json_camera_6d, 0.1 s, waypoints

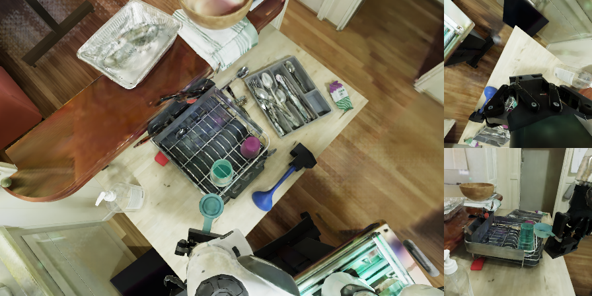R -54 267 616, -16 21 96, -95 -29 -9, 56. Camera 915, 0 -26 -97
{"arm": {"position": [-0.054, 0.267, 0.616], "rotation": [-0.255, 0.935, -0.248, -0.954, -0.286, -0.095], "gripper": 0.056}}

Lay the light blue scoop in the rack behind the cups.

{"arm": {"position": [-0.088, 0.207, 0.630], "rotation": [-0.309, 0.918, -0.248, -0.939, -0.336, -0.073], "gripper": 0.017}}
